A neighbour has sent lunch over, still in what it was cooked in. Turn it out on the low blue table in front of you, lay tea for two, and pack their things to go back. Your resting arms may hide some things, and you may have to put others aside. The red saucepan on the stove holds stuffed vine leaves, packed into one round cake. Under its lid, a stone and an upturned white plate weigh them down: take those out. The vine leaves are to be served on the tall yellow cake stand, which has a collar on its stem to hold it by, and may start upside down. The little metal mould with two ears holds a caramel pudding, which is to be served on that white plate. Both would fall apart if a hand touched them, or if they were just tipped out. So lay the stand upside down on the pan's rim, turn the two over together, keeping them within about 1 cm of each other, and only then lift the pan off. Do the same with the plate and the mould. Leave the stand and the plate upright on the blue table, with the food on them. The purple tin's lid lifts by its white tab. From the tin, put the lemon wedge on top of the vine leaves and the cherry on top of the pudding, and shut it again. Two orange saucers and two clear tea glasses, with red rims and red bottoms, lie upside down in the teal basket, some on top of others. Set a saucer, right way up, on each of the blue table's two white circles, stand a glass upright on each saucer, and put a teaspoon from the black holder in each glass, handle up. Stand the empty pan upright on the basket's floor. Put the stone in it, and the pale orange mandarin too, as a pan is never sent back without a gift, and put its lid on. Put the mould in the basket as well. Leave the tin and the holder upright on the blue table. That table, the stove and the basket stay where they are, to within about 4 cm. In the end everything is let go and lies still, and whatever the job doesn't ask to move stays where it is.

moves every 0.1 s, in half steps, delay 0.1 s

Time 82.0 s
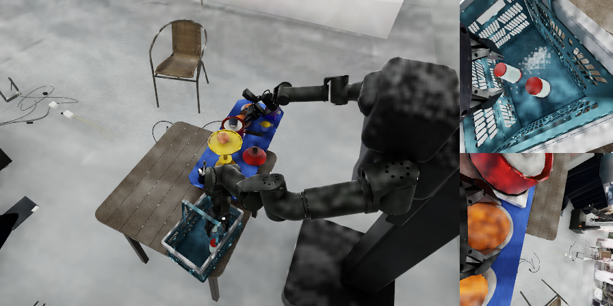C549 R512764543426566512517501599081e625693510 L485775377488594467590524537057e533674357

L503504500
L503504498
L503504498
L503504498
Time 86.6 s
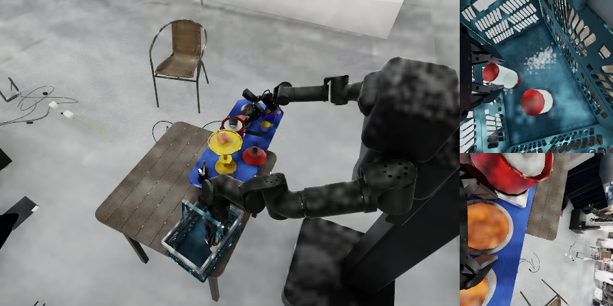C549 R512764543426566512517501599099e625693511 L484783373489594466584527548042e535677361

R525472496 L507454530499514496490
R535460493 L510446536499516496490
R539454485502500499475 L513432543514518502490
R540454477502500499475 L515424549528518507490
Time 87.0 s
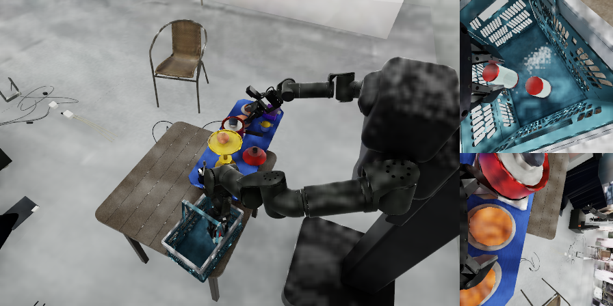C549 R519757542426566513518501598094e634691515 L487773381487595470590524537042e532670355

R532462466488496501481 L513422540530514507490e485436408
R523470465477494503495 L513428540528512507490e493442428
R517476467475496504500 L507434532522510509490
R516476465475496504500 L513436533523510507490
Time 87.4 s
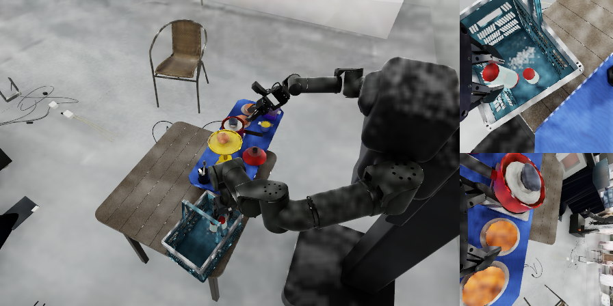C549 R523750535425566502515514598075e641688518 L491760388481598490592521533042e530661340

R518478461477496503500 L519434538526510508490
R516478465480496503500 L515438533523508507490
R516478462477496503500 L520438533523510507490
R518478458477496503500 L525436533526510508490
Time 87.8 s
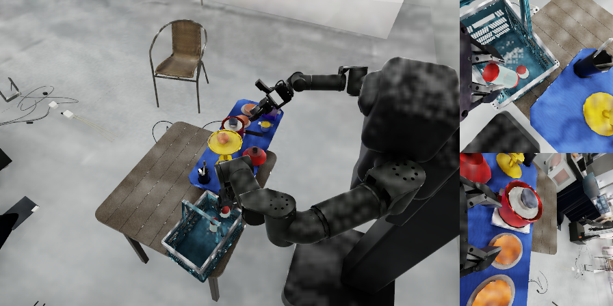C549 R527745526423563489512531594075e646687519 L496748395477597507593520529042e532657328

R516480462480496503500 L525442529523508507490
R516480462478496501500 L527444525523508507490
R517478459477496503500 L532440529525510506490
R515478463480496503500 L528444524522510506490
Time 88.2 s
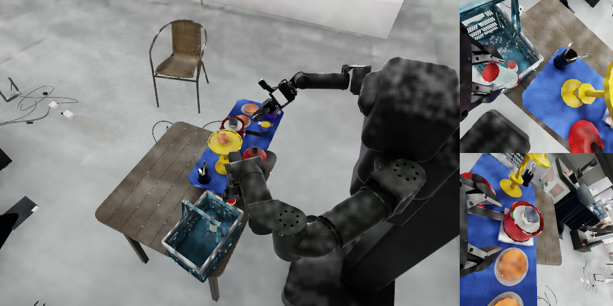C549 R529741519423560478509544589075e649686520 L502739400474594523594519527042e535654320

R516480462480496503500 L529444525523510507490
R518476458477494503500 L533442527526510508490
R516480462478496501500 L530446523522508506490
R516478462478496501500 L531446524523510507490
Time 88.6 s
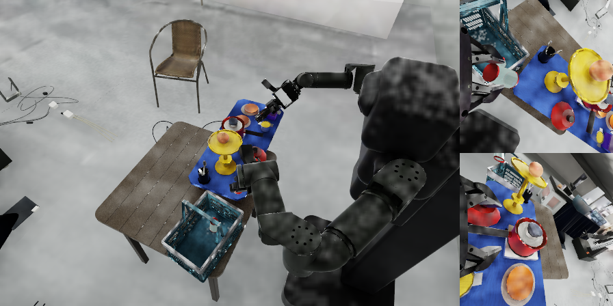C549 R533736510422553466505559580075e653685520 L509728406473587541595519523042e540653309

R519476455474494502500 L534442532527512509490
R516482465480496503500e514508495 L529456521520508507490
R517480459478496501500e517510492 L528462524522510506490
R520470444470496503500 L534458535530512507490
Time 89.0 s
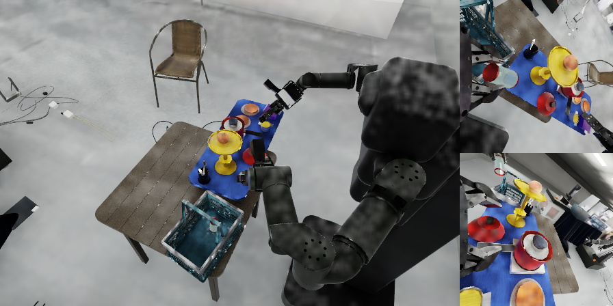C549 R536731502423545455502572570075e656685520 L516718412472577557596521519042e545653303

R522466440466494505500 L536466540534514509490
R525470443468494504500 L533478540532514509490
R525468443467494503500 L535492539530514507490
R523468442467494503500 L530496540532514506490
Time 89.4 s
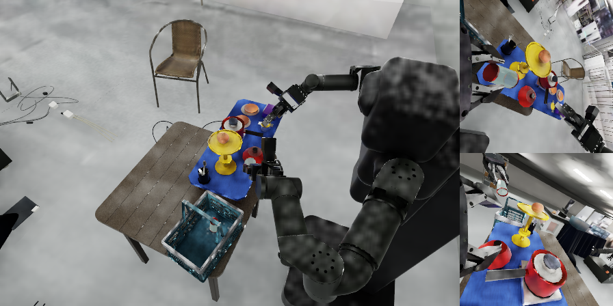C549 R541723489424530442496587550075e660687519 L522711421474558577596524514042e549656298

R523470442468494504500 L532500539532514506490
R523468442468494504500 L529502538530514507490
R523468442467494503500 L528502537526514505490
R522470443467494503500 L525502533525512503490
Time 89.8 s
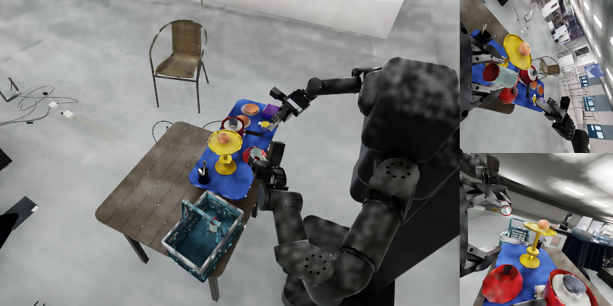C549 R545717479426516435493595531075e663688517 L527710429479540589596527511042e550661298

R516474448472494503500 L519502528521510504490e497536512
R509478453475496504500 L517504525517508502490e498534514
R502482460480498503500 L514498522517506502490
R500488464486498501500 L512498519514506502490
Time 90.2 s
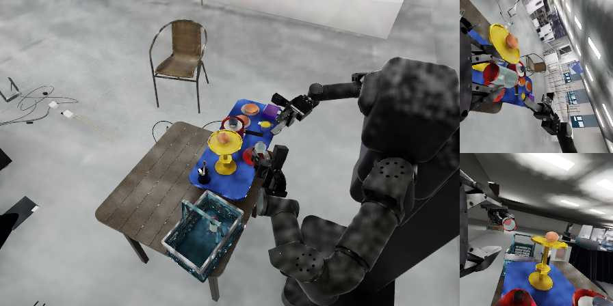C549 R548712469428501431490599513075e664691515 L530709434484525595596528508042e549666301

R495492471491498502500 L508500517512506503490
R491496474 L511500517511506504490
R487496480 L512500516510504503490
R487496483 L511498517511504502490
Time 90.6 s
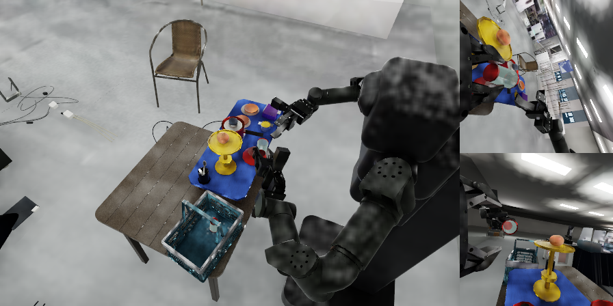C549 R547710464428497430489599507075e663694513 L532709438488516598595530507042e548670303

R492496489 L506500511508504501490
R492498489 L503502508
R492498489 L502500506504502502490
R492498489 L505498506
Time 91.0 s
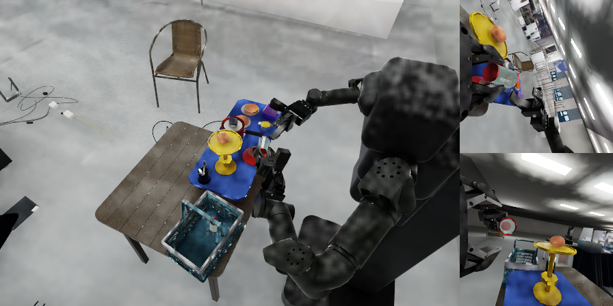C549 R545710461428497430489599507075e662696512 L534708440490511599595531506042e547672305

R492498489
R489498488
R489498488
R492498493
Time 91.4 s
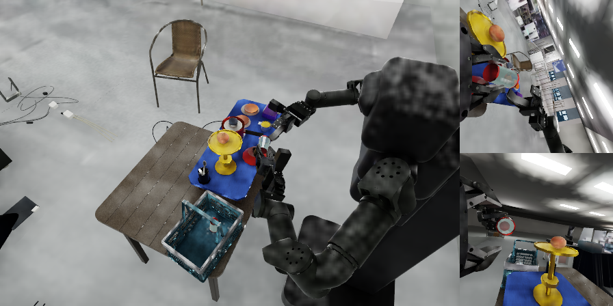C549 R543710460428497430489599507075e660697511 L534708440490510599595531506042e547673306

hold
hold
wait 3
R495500494499502498500
R489500486
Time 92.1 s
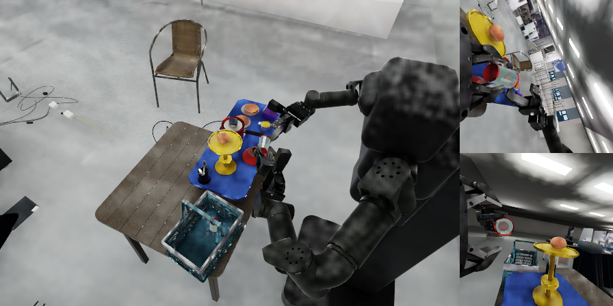C549 R542710459428497431489599508075e659698511 L534708440490510599595531506042e547673306

R487498477496502501500
R483496475496504501500
R485498474496504501500
R487498477
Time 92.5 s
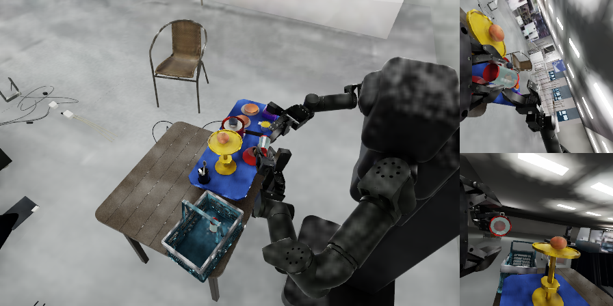C549 R539709455426495433489599505075e658701508 L534708440490510599595531506042e547673306

R490500480497502500500
R488498484
R489498483
R489498486
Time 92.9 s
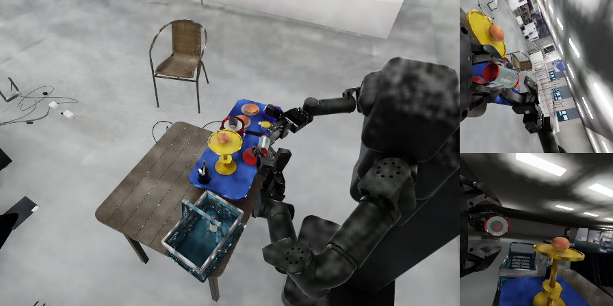C549 R537709451425495434489599504075e657704506 L534708440490510599595531506042e547673306

R492498493
R492498493497502500500
R491500492
R496500491
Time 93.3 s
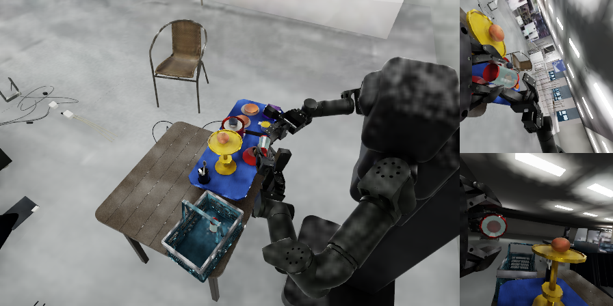C549 R535709450425494434490599504075e655705505 L534708440490510599595531506042e547673306

R495500494
R492500493
R495498494500500500460
R499498498500500500460
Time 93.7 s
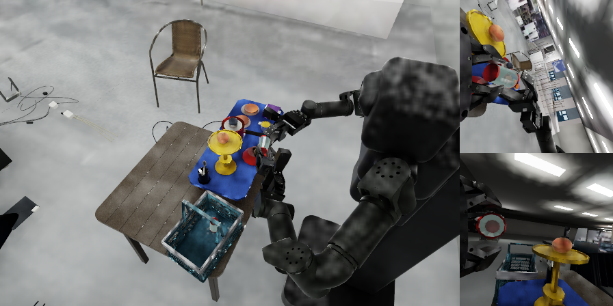C549 R534709448425494434490599503065e654706504 L534708440490510599595531506042e547673306

R500498500500500500460
R500500500500500500460
R500500500500500500460
R500500500500500500460
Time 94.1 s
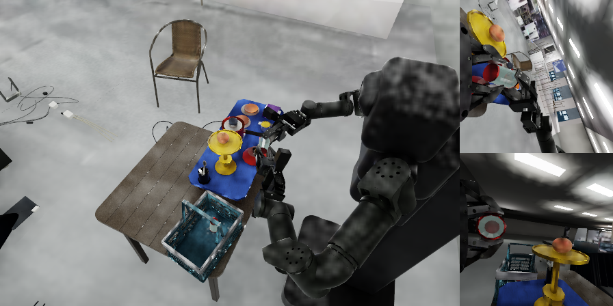C549 R534709448425494434490599503048e654706504 L534709440490510599595531506042e547673306

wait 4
L500498500502500499530
L500500500502500499530
L498502501500500500526
L496506498498500501509
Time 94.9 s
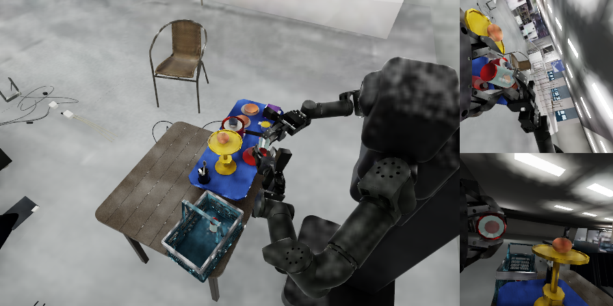C549 R534709448425494434490599503048e654706504 L535708441490509599595531506069e547673306

L496506498
L496506498
L496506498
L496506498
L496506498
L496506498
L497504492
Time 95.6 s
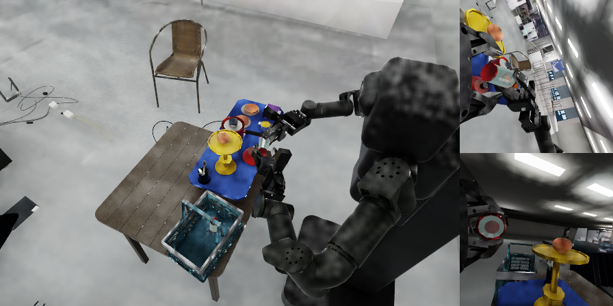C549 R534709448425494434490599503048e654706504 L534708441491509599595531506070e547673306

L499502486
R502500506502500499490 L501498469
R501502512504500499490 L506498455
R500508530511502494490 L500504444
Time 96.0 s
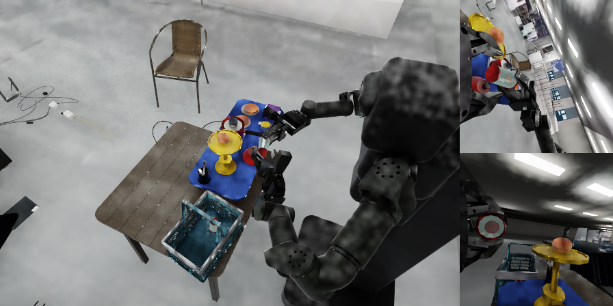C549 R534709449425495434490599504048e654705504 L534707437491509599595532506070e549671303

R500512546515504493490 L492508440
R499512561521506491490 L476520445488490491493
R499514568523508487490 L464530452478482484492
R499512574524508489490 L457530460475480481494
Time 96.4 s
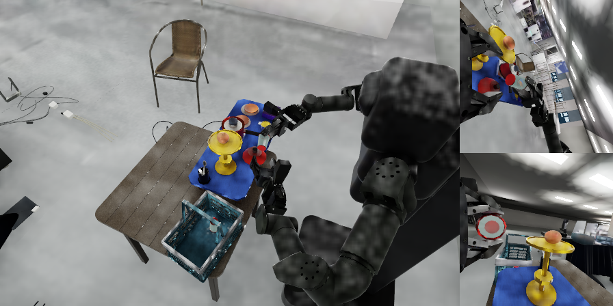C549 R534713458423507437497599515048e656701509 L531710426487515598596528509067e554667296

R500514573524506489490 L449530466477480483500
R499516574526506488490 L446530468477480483500
R499514574526508488490 L446530468477480483500
R499512574524508489490 L446530468478480484500
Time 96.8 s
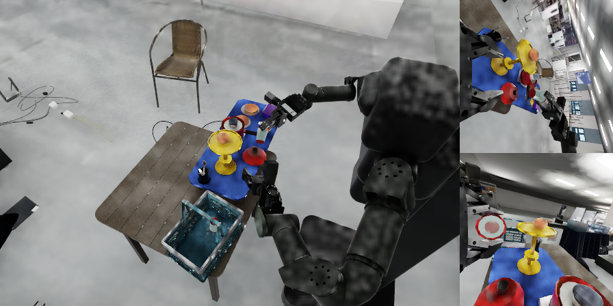C549 R534717474421527445508594534048e657693515 L520719418476537590597515520063e556663293

R501512574524508489490 L446532468476480485500
R500514576526508488490 L446534466476478485500
R500514576526506488490 L447532467478480484500
R500514576524506489490 L449536469477480483500
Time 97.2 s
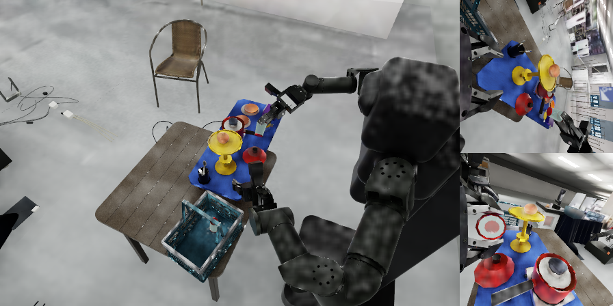C549 R534720486422541453517586547048e657688518 L511726411469553579595508531063e555661293

R500514576525508486490 L447536470478480484500
R499514574525508486490 L452538474479482486500
R499512574524508489490 L453542475478482484500
R500514576526508488490 L458548482479482486500
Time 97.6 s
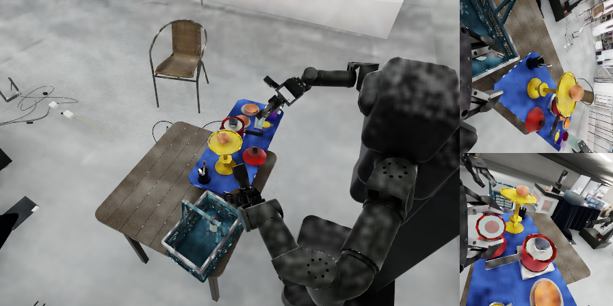C549 R534724503424556467528574562048e655683521 L501737404467571562589502545063e550662298

R500514576526506488490 L460550488480484487500e474526538
R499512574524506489490 L466558488482484486500e474532542
R500512576524508489490 L470564490482484483500
R501512574525508486490 L473566488481486485500
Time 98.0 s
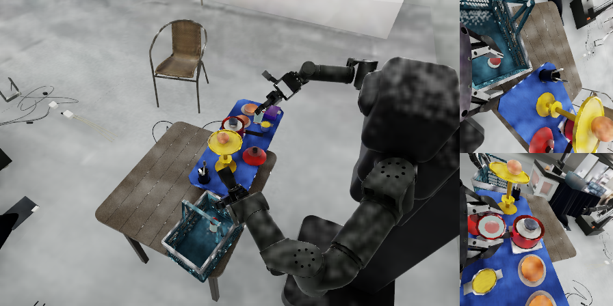C549 R535728517429568482537559572048e652681523 L493748400469582548583500555063e544666306

R501512574525508486490 L471560492482486486500
R497512572524506489490 L476552491484486489500
R496512571524506489490 L480546493487488490500
R499512571523508487490 L485538494488492491500
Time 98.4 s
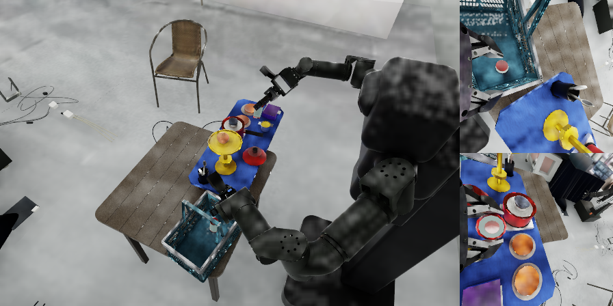C549 R535732533435576498546541579048e648679523 L488758398472589535577500563063e540670315

R499512571523508487490 L488534494490494493500
R498512570523506490490 L489528496492494493500
R497510565523506490490 L489524496492494493500
R500508556518506491490 L492520496494496495500
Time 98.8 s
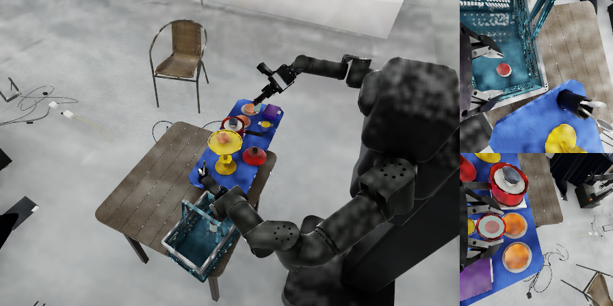C549 R535734545441580512552526582048e643678523 L485764397474592529575500566063e538671321

R499508548516506491490 L492518496495496496500
R499506541514504492490e476504495 L492518496495496496500
R498504534511504494490 L495518496494496495500
R496502528509504496490 L496518498494496495500
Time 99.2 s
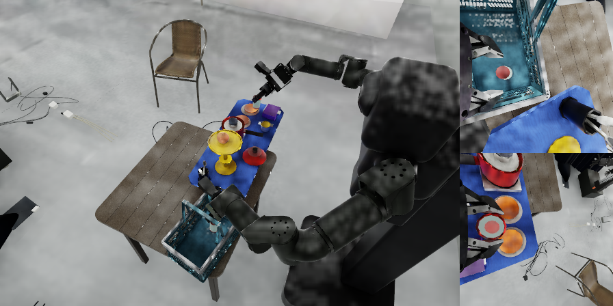C549 R536737555447582523556513582048e639678523 L483767396476594525573500569063e537673325

R499502528509502496490 L493516498495496496500
R499502521508502497490 L496510498
R500502520506502498490
R498500511
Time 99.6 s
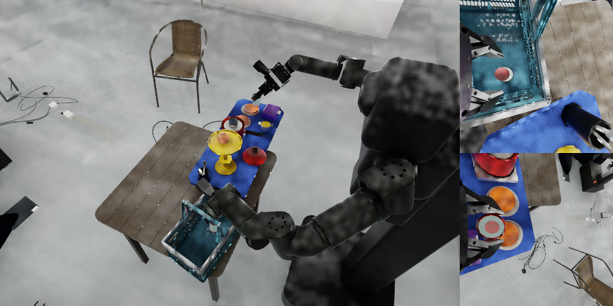C549 R536738560450582529557507582048e636678522 L482769396477595522571501570063e536674328

R498500511503502498490
R500500513506502498490
R501500514
R501502514505502496490
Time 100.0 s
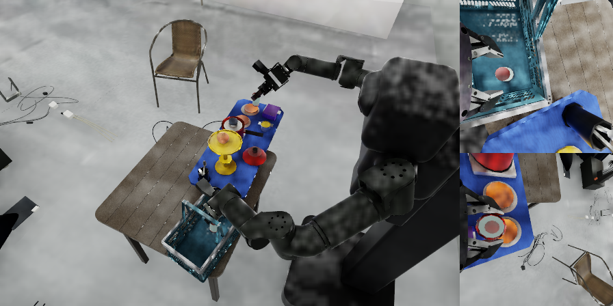C549 R536738562451581531558504581048e635678522 L483770396477595522571501570063e536674328

R501502517505502496490
R497500510
R499498506
hold
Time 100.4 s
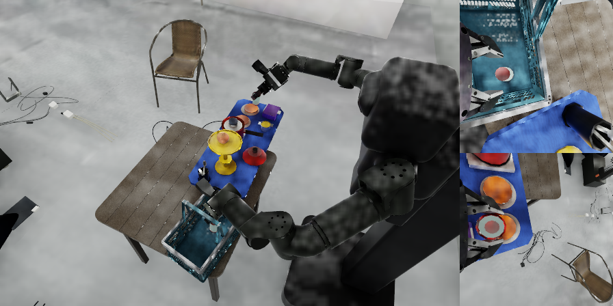C549 R536739564452581533559501581048e634678522 L483770396477595522571501570063e536674328

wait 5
R495502504 L500506500
R492504506 L500512500
R486510511 L498526501
R479518516 L501538502
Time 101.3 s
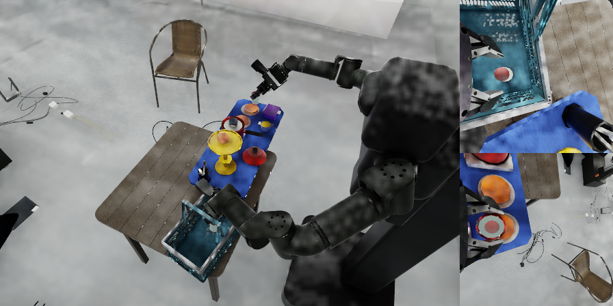C549 R534739566452581534559501581048e631678521 L482772396477595522571501570063e536675329

R481522515 L503538500
R486524511 L503534500
R492522509 L500528500
R492520506 L501526502
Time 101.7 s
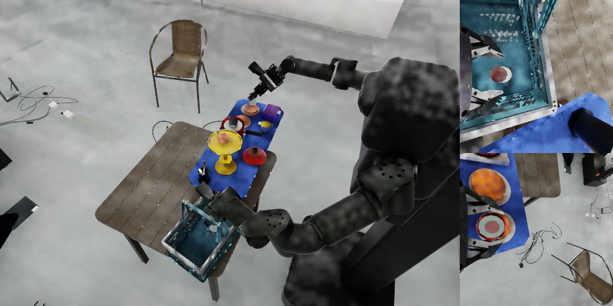C549 R531744568452581534559501581048e627678520 L482777396477595522571501570063e536677332

R494518505 L501524502
R497516502 L503522500
R500510500 L503514500
R500510500 L502514499
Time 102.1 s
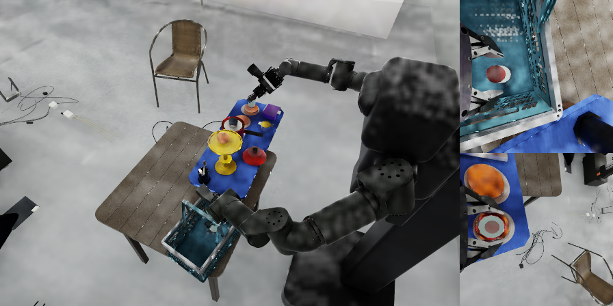C549 R530747569452581534559501581048e625679519 L482781397477595522571501570063e536679334

R500514500 L500516500
R500516500 L503516500
R502514499 L503512500
R502514499 L501510502
